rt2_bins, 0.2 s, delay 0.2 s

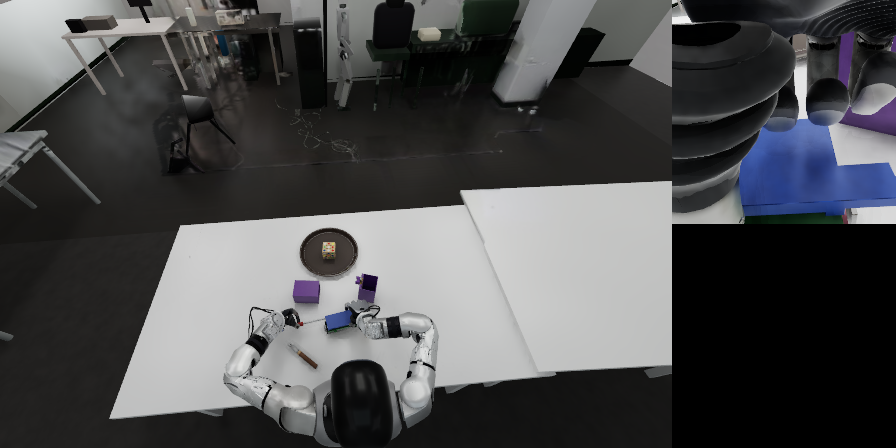R 307 -15 53, -11 25 -96, -99 -16 7, 51, tips -10 -71 134, -11 -135 132, 4 -79 86, 19 -84 84, 33 -87 74. L 297 177 43, -32 -58 -75, 86 16 -49, 13, tips -10 82 132, -12 109 132, -1 79 85, 14 83 83, 28 83 77. Camera -73 42 1062, 64 -2 -77, -6 -100 -2

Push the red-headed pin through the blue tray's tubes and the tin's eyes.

0 128 128 128 128 128 128 240 128 128 128 128 128 128 128 128 128 128 128 128 128 128 128 129 123 128 128 128 128 255 128 128 128 128 128 128 128 128 128 128 128 128 128 128 128
